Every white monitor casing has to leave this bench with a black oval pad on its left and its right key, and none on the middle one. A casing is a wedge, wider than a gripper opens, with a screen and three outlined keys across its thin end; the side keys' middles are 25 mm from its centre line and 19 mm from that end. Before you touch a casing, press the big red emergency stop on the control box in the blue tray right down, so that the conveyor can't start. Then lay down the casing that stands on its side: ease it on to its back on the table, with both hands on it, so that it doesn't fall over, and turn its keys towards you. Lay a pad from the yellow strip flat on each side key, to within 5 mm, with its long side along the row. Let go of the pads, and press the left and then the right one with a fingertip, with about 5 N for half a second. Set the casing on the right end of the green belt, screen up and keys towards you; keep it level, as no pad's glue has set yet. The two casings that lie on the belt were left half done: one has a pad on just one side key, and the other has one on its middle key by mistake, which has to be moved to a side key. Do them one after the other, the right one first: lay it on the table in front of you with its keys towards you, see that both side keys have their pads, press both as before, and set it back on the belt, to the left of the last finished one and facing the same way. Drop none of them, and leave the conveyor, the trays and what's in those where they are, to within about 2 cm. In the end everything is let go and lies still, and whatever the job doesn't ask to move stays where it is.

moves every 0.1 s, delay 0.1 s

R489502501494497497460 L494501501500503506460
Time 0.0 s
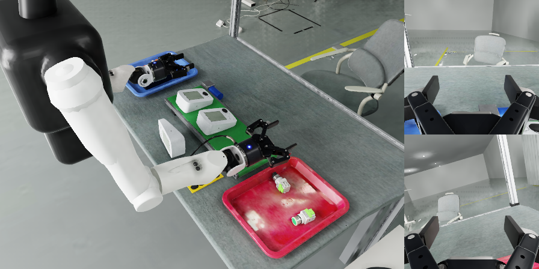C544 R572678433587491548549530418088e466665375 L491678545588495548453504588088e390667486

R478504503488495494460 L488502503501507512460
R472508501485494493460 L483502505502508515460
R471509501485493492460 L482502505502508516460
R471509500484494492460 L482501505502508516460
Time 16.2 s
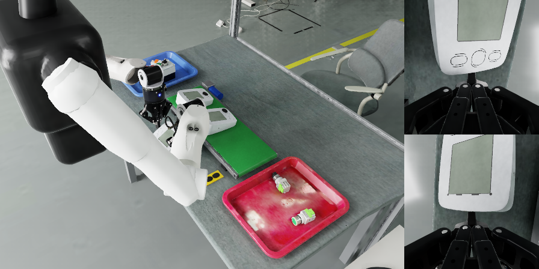C544 R486710442477597511579512559000e492652371 L463710473499598482575513565000e404655508

R494499509494499512500e520482524 L506501499490501509500
R494497509498498507500e517485515 L506499499494500504500
R501494508 L507496493
R496496506 L504497493
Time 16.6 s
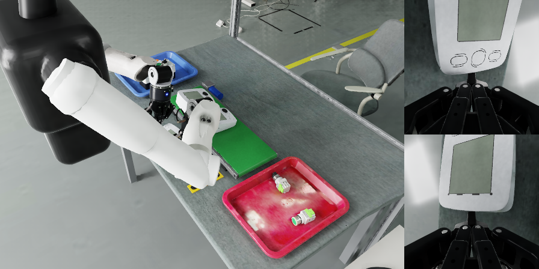C544 R486711442466594503577526558000e497647377 L463712474488595473572527564000e410651511

R494498505 L504497493
R494498505 L504497493
R494497505 L504497493
R494497505 L504497493
R494497505 L504497493
R494497505 L504497493
R494497505 L504497493
R494497505 L504497493
R494497505 L504497493
R494497505 L504497493
R494500505 L504499493
R494502505 L504501493
R494503506 L503503493e507493506
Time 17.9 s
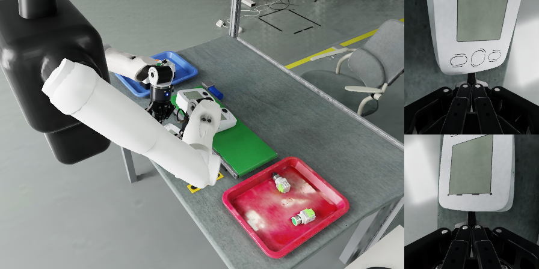C544 R487712442466594503577526558000e498647377 L463712473488595473572527564000e410651511

R493503507502499502500e510490506 L501504493e508490508
R492501508503499502500e513486507 L503501498
R497499507502497501500 L504499493498499498500
R499498508504493498500 L501499490497494499500
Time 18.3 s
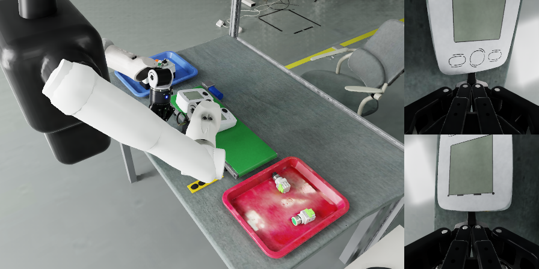C544 R487714443466594503577526559000e500643378 L463714473488595473572527564000e411649513

R500497509506489495500 L499499487497490500500e497499502
R499496509507487494500e513483507 L498498486496488501500e496499503
R500496509508486493500e516479508 L500496487496489500500
R502495510508486493500 L501496485496488499500
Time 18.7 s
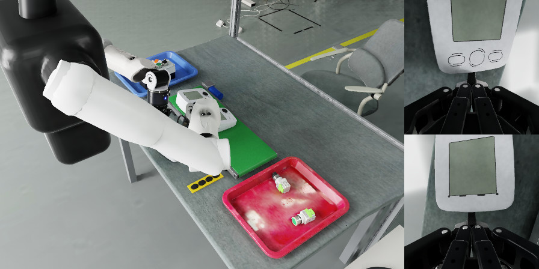C544 R489715444475597504569515571000e504639380 L461715470490595470561530573000e409649514

R501495510508486494500 L500497485496487499500
R498496510508486495500e511483507 L500498486496488500500
R499495510508486495500e510484507 L500497486496488500500
R500495511509486495500 L502496484495487499500
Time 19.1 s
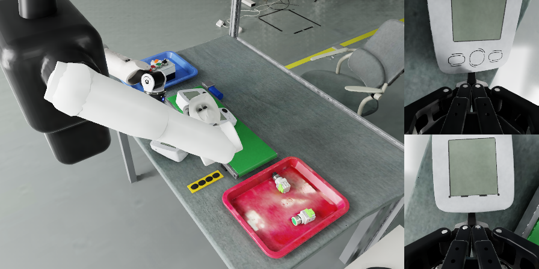C544 R493714447485598510555500583000e508633382 L460715467494594466546533583000e405651512

R497496510509486496500 L501497485495487499500
R494497508509486497500 L501498486496487499500e492504498
R494497508509486497500e508484504 L502498486496487499500e493504497
R493497507509486498500e509482506 L502497488497488499500
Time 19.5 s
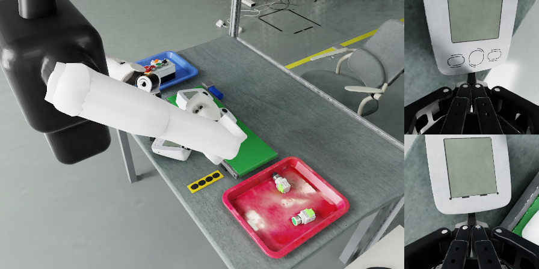C544 R496713451492598520538485591000e510630381 L459715462500592461529537588000e401654511

R495496509510486497500 L503497487496488498500
R494496508510487498500 L504497486496487498500
R493498506509486499500e506487503 L504497486497487499500
R493498506509486499500e506485506 L505497486497487498500
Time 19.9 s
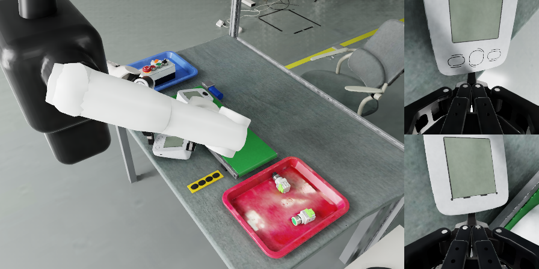C544 R497712454493595532519470594000e513625381 L458715458507591459512540591000e397656508

R494496507510486498500 L506497487496486498500
R491497507510486499500 L505498487496486498500
R491499504510487500500 L505497487497487498500
R491500504510487501500 L506497488497487498500
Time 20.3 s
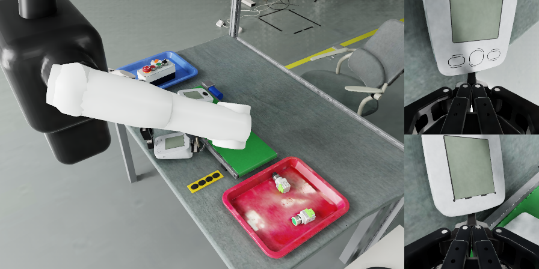C544 R497711458490589544499456590000e515621382 L459715453515589457494544590000e393660503

R492501503509487502500 L507497488497486498500
R491501502509487502500 L507497488497486498500
R491501502510487502500 L508497488497486497500
R491502501510487503500 L508498489497486497500
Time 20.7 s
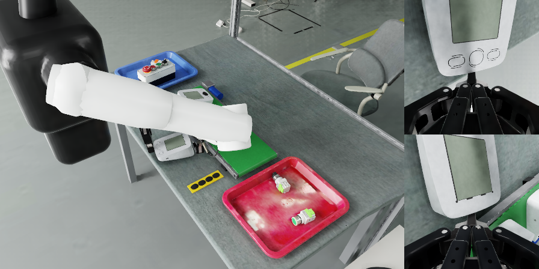C544 R497710461482581555483442580000e515621380 L460714448524587458477547585000e389663497

R491502501509487503500 L508498489497486497500
R491503500508487503500 L508498490497486498500
R489503501508488504500 L507497490497487498500
R490505501505492503500 L506499494499492498500e490506477
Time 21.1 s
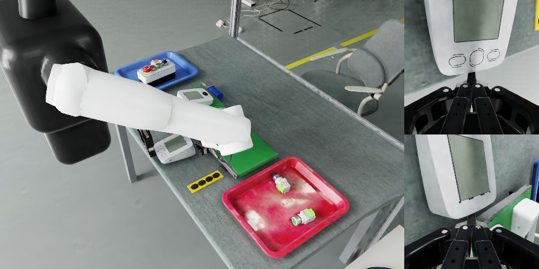C544 R496709462469572562472431566000e514623380 L462714444533585460462551577000e385666489

R490507499501496502500 L504502498500496498500e493504482
R490507499500497502500 L503503500
R490508498 L502504502
R492507499 L501503501
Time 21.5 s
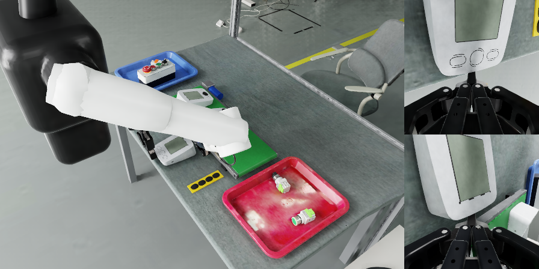C544 R495710463466569564470428562000e513625381 L462716443536585461459552575000e383667484

R494505499 L499501500
R495504500 L498501499
R497504500 L497501499e494501491
R499502501 L495501498e492501490
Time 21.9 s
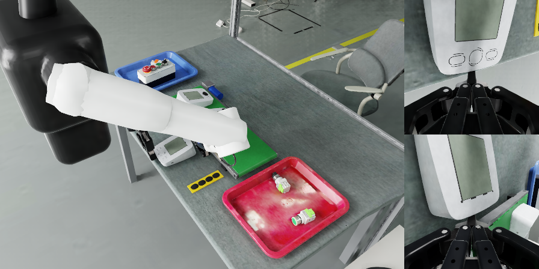C544 R495711463465569563470428562000e512626381 L462716443538585462459552575000e382667483

R501500503 L494500495
R502499504 L494500496
R500499503 L496500498
R499499502 L498500500
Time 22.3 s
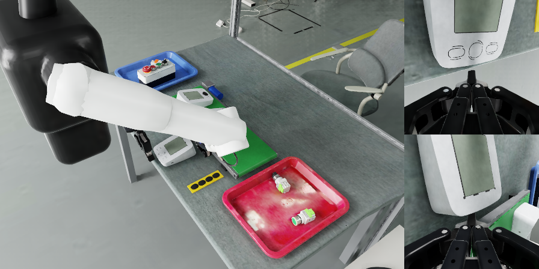C544 R496712463464570562470428563000e512626382 L460716441538584462459552575000e380667481

R498499502
R498499502
R498499502
R498499502
R498499501
hold
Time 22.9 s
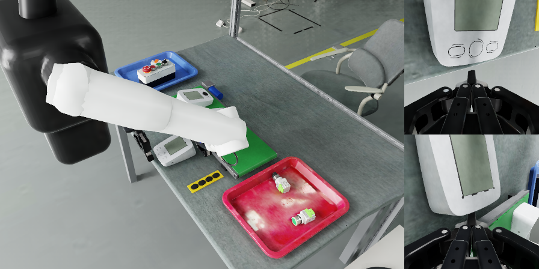C544 R496712464464569562470428563000e512626382 L460716441538584462459552575000e379667481

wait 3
R503496498497500499527 L496499506504505498500
R505491495494499498527 L492497512509511496500
R510487493493499497520 L490496516512514495500
R511485492493499496500 L490495517512514494500
R511485491493499496500 L489495517512514495500
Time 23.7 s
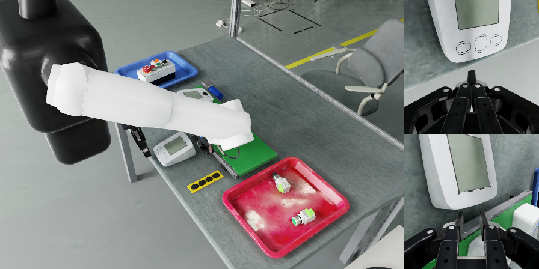C544 R497708462465575556467434568026e515621383 L457715446538587467474544586000e378665488

R511486491492499496500 L489496516512513495500
R511489490492498496500 L491496516512513494500
R510491490493498496500 L491496517512514495500
R510494487492499496500 L493495518512514495500
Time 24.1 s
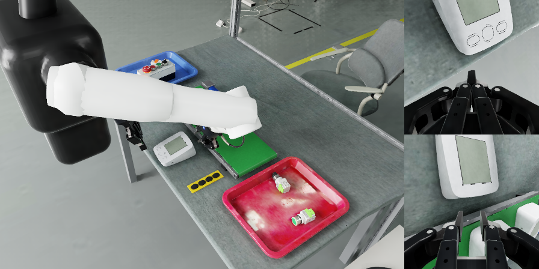C544 R501704458468583546462445574027e517613383 L453713452539589475495529596000e377662497

R509496486492499496500 L495495518512514495500
R509498486492498496500 L496495518512514495500
R509500485492498497500 L498495518512513494500e497491515
R508502485492498496500 L499495519512513494500e498491515
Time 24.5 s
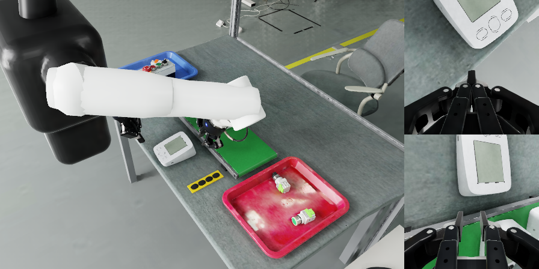C544 R504703452472589535458456579027e518608383 L451710459542589483517511598000e376658505

R507504484492498496500 L498496518511513495500
R506505484493498497500 L501495519512514495500
R507506484492498496500 L503495519512514495500
R507506483492498496500 L504494520512513495500
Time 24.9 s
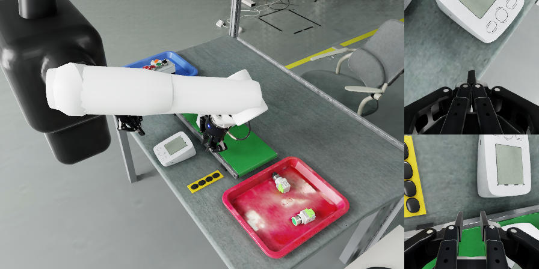C544 R507705446476594523454468583027e519605384 L451708465547588489537493593000e376653512

R506506484492498497500 L504494520512513494500
R506507483492499497500 L504494519512513494500
R507506484492498496500 L503495519512513495500
R508506483492498496500 L503494519512514495500
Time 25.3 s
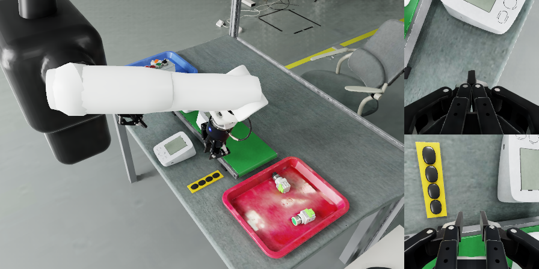C544 R510708439480597511451480585027e519604386 L452706473552585494552473581000e377648518

R508506484492498496500 L503494520512513494500
R505504490495499498500 L502497513507507497500
R504503493496499498500 L501498510506506498500
R506504490495499497500 L502497510507508497500
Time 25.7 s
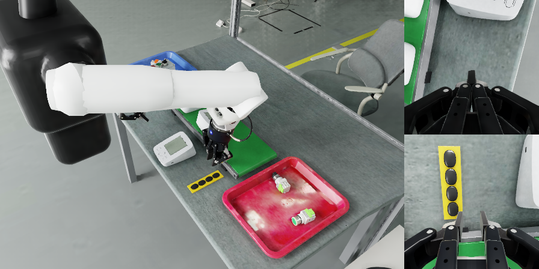C544 R512710433484599502448490585027e518603388 L453704479557582497562459568000e376644523

R505504490495499498500e498494511 L501497512507508497500
R503503493497500499500e499493511 L501498508505505498500
R504501497498499498500 L501499507504504499500
R504501496 L501499506504504498500
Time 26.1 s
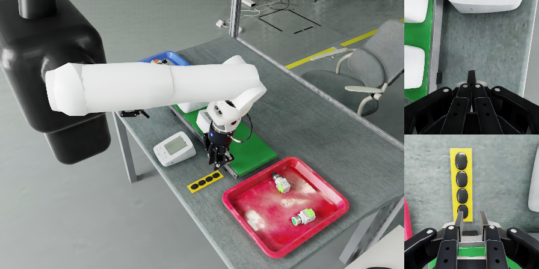C544 R513711430486599496448496585027e518602391 L453703482560580498566452558000e376641525

R504502495498499499500 L501498508505504498500
R504502494497499498500 L501499507504505499500
R503502495497500498500e498496509 L502498507504505498500
R502501497e498495509 L501499506503503499500
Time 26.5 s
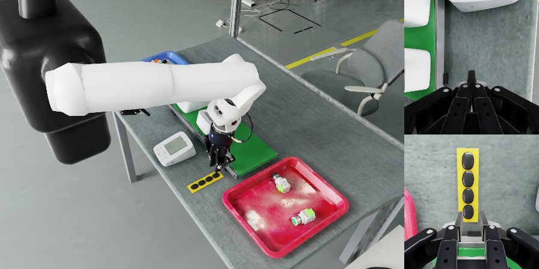C544 R514712428488599493447499585027e518602392 L454702484562578498568447550000e376639526

R502500500 L499501503
hold
hold
hold
